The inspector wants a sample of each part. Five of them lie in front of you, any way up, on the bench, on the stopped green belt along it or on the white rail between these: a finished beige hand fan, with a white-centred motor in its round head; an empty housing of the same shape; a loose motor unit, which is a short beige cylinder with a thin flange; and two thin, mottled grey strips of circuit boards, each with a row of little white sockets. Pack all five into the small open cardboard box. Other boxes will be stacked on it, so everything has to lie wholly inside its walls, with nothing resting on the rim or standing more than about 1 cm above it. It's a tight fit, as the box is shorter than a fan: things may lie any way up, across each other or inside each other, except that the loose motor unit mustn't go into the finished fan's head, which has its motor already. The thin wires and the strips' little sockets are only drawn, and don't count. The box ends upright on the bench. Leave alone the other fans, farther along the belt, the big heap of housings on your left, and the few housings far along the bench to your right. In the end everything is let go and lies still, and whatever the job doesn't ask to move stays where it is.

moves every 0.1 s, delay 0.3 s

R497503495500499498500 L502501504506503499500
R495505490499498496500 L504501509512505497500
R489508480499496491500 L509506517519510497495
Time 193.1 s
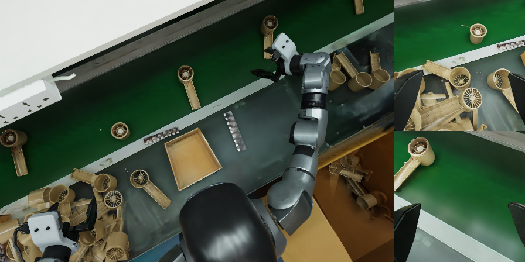C576 R547665347431560541554505584082e569641282 L428646243491560579599498513082e456628172

R484508474500494488500 L514511523522514497495
R479512465501492481495 L520517529522515498493
R477513461501490477495 L525521533519516499495
R478517459502488471494e510496494 L529527536514515500493
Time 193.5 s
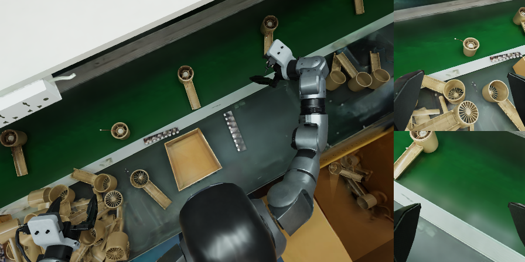C576 R546670342436567538552502585082e572644280 L429646247498546589600493506079e456631171

R484517462504487467500e505489501 L531529538510514501495
R488519464505485465494 L533532539503513502493
R489520466506483465495 L534535538498511502495
R495516475509481465494 L532535535493508502493
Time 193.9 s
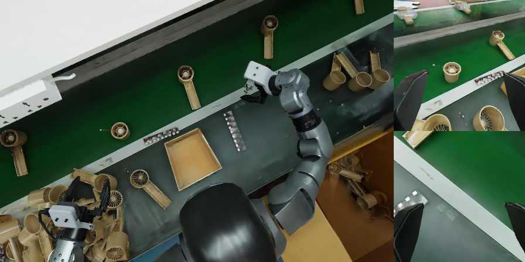C576 R538675327458586531535484592075e575645277 L438653260516522596599494485070e453639176

R498514479509478466500 L530534532490507503495
R501514482508475468494 L527533526486506504494
R502512485508472470495 L524532523485505505500
R503511489508469473494 L522534518481504507494
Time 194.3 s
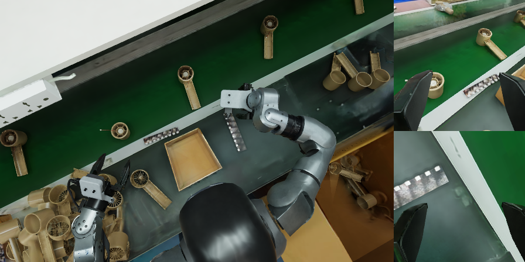C576 R533680317484594531505470595069e573640280 L447660273525523594597497475063e446641185

R502509491507466476500 L523533517479505509495
R502506494504465480494 L521532515476506512493
R500503496503463483495 L518528515476506514495
R499501498500463486495 L513527512473507518492
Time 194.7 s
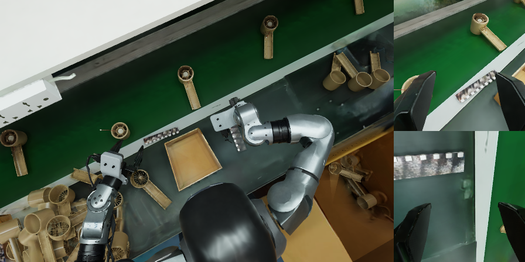C576 R533684311504593537461467586062e569635283 L455667283528537589595500470056e441643197

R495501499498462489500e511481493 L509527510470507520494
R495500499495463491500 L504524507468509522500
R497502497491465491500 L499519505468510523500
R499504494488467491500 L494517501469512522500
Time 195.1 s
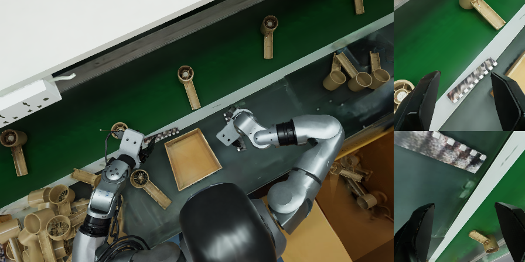C576 R533685309505591541419480554055e572629281 L464674292527566570590507458045e441644217

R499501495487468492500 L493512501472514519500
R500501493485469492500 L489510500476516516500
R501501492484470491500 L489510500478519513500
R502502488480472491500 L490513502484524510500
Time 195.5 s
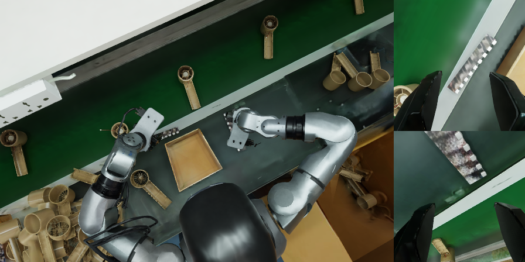C576 R533685308501594533403493523055e574624280 L467678294520588543580510441045e445637236

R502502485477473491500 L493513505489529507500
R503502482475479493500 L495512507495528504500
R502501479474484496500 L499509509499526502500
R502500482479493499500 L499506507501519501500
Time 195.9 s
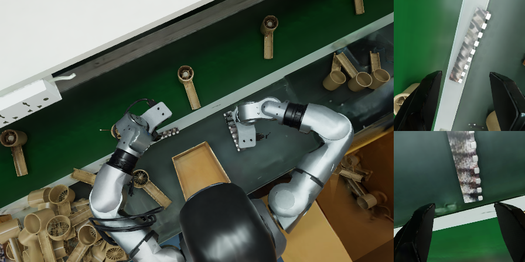C576 R533686304503599513401505486055e571624282 L466684294516598514561501421045e453631245

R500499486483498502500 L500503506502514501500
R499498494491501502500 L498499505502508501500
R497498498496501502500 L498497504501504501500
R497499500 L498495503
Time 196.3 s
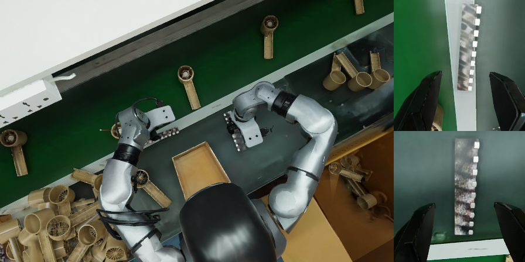C576 R535688297509598484406503466055e565626285 L467689296519598506536498407045e456634248

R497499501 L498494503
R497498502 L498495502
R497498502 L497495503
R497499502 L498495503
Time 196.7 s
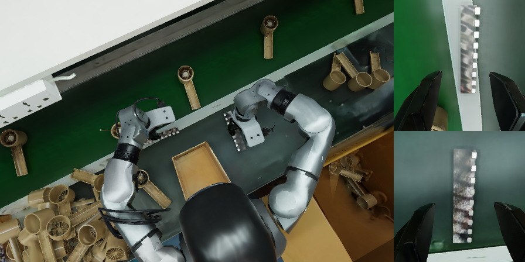C576 R535688296509598481406502466055e564626286 L467690296520598505533498406045e456635249

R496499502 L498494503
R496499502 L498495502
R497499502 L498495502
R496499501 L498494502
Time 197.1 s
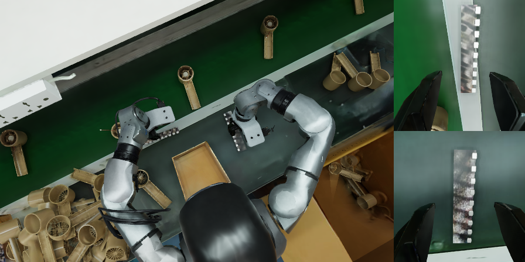C576 R535688296509598481406502466055e564626286 L467690296520598505533498406045e456635249

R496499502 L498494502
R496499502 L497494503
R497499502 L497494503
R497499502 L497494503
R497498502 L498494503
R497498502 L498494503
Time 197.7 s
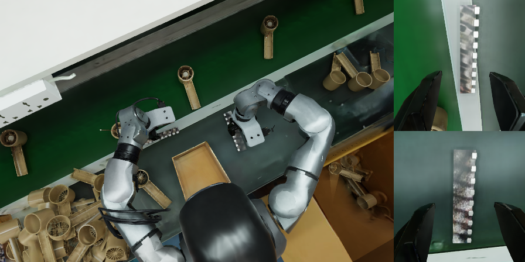C576 R535688296509598481406502466055e563628286 L467690296520598505533498406045e456635249

R495513508 L498494503
R493527514 L498494503
R493536518 L498494503
R495534519502503501500 L498495503
R497526513502503501500 L499496502
R500519509502503501500 L499498501
R500509506502502501500 L499498501
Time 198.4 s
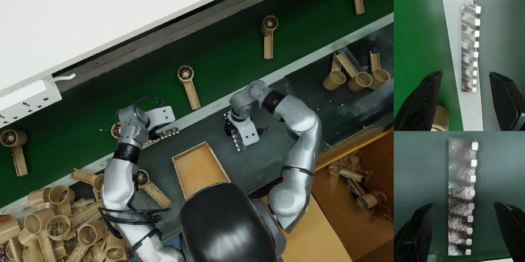C576 R533698298508597478406501466055e559633287 L467689296520598505533498406045e456634249

R497503504
R497499504
R497499503 L499498501
R497499503
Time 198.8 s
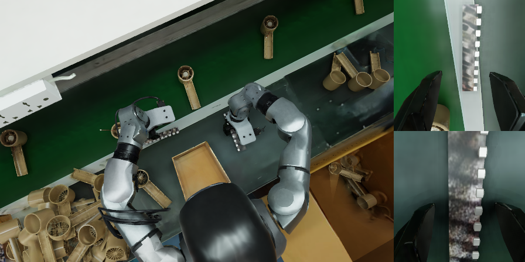C576 R533704300508597479406501467055e556638287 L467689297519598505533499406045e456634249

R497499504
R498500504
R497499504
R497499503
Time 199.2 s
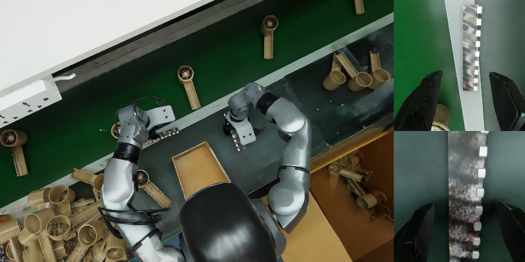C576 R533704300508597479406501467055e556638287 L466688297519598506533499405045e457634249

R497499503
R497500503
R498499504
R497499504
R497499504501502501460
R497499503501502501460
R497499503501502501460
R497500503501501501472
R498499504501502501472
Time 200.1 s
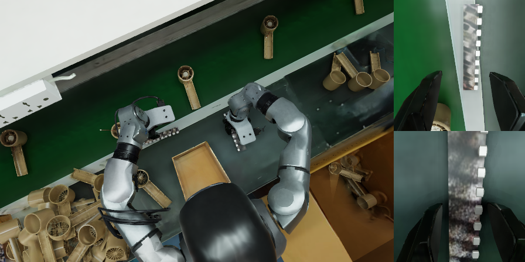C576 R533704300508598479406501467029e556638287 L466688297519598506533499405045e457634249

R498499504501502501472
R497486502
R497473502
R484456488500507502490
R472447475499511502490
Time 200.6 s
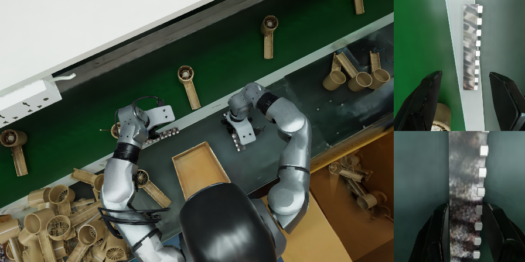C576 R534703300509598480406502467029e557635287 L466688297519598506533499405045e456634249

R458454454498518502490
R451467442497523501490
R448481436497526500490
R447488438498528500490
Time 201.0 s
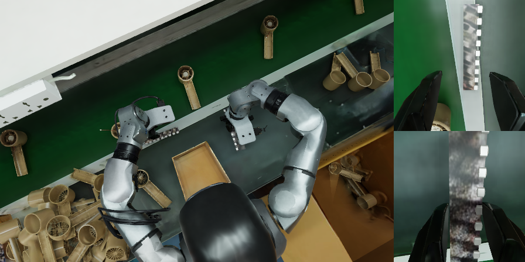C576 R529689297506598483403502475029e561628287 L466688297519598506533499405045e456634249

R451492445499526500490
R457494453500525500490
R468495468500520501490
R476496479500515501490
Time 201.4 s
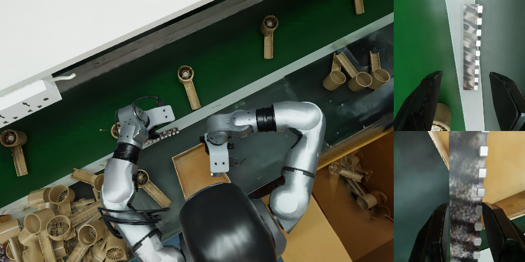C576 R509682272501598478400502504029e554624288 L466688297519598506533499405045e456634249

R485496493501510501490
R490496497500505502490
R493496502501503502490
R494496501
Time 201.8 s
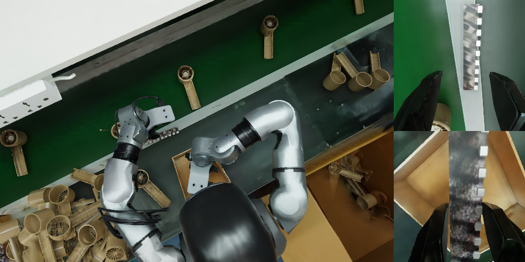C576 R502682263499598478402503520029e543625289 L466688297519598506533499405045e456634249

R494496501
R494496500
R494496500
R494496500
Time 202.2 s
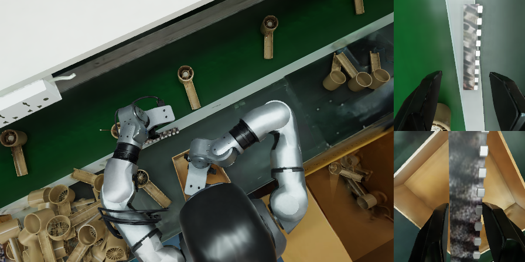C576 R501682263498598479403504523029e542625289 L466688297519598506533499405045e456634249

R494496501
R494496501
R495497501
R496498501
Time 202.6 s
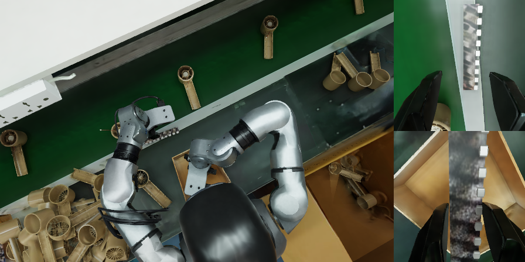C576 R501682262498598479403504523029e542625289 L466688297519598506533499405045e456634249

R496498500
R496498500
R496498501
R496498501
R496498501
R496498501
R496498501
R496498501
R496498500
R495509501501500502490
R495521502502500503490
R497532503 L503514497500499500500
R498535504 L506528495501498500500
R498535504 L507537494500497500500
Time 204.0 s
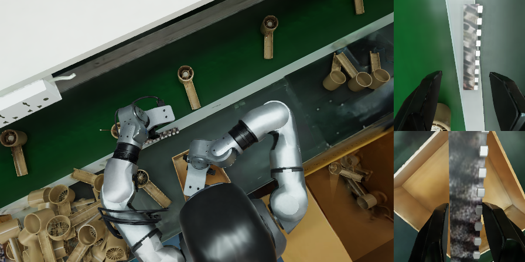C576 R500683262497598479403502523029e541626289 L466688297519598506533499405045e456635249

R499535504 L508536497
R499528504 L505526500
R500521503 L504519501
R500512502 L502510501
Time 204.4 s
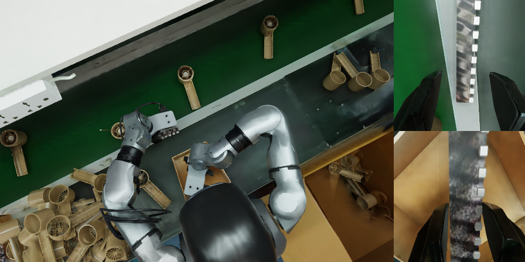C576 R500695262496598479403501524029e540633289 L468698295518598505535499406045e456639248

R500506501 L503506501
R499502500 L503502500
L503502500
L503502499
